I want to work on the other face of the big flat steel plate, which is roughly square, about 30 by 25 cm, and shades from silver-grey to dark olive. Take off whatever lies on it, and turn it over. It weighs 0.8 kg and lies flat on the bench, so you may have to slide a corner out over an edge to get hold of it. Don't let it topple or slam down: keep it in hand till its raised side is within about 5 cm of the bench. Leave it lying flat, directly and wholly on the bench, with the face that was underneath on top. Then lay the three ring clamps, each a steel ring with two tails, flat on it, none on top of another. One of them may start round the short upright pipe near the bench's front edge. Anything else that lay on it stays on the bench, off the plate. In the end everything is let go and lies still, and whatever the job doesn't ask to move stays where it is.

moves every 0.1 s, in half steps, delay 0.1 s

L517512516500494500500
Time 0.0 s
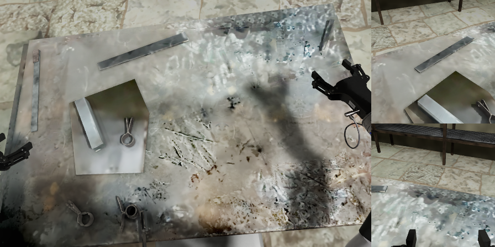C568 R569648342465526590593501536071e569676220 L388649301528558577594499467070e398653186

L531524531500490500500
L554534543500488500500e524532520
L560540550500484502500e534538527
L572554547498476500500
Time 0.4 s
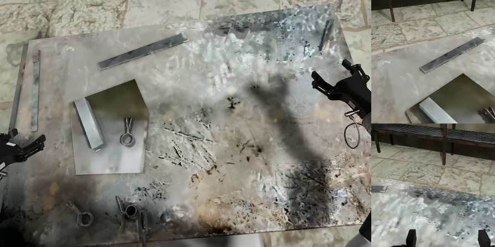C568 R569648342465526590593501536071e569676220 L394655308519559579597500476070e403658189

L576562545500470500500
L581570534500464498500
L578576521500458496500
L570584501496452496500e631536492
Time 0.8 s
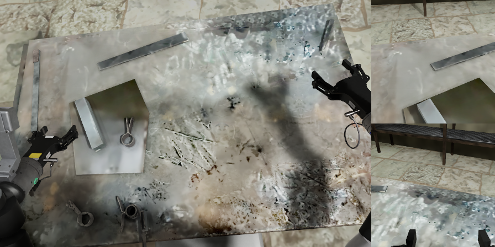C568 R569648342465526590593501536071e569676220 L404668315496559581600503503070e421669194

L569584490497454492500e642522487
L552574485496458496500
L550570485497464494500
L533548489498476496500
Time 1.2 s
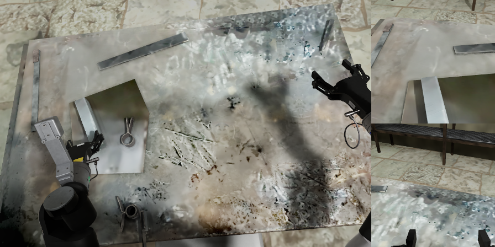C568 R569648342465526590593501536071e569676220 L413683314471560574594502535070e445674192

L527536492499484494500e519496492
L511518495498492498500e490500495
L504508498
hold
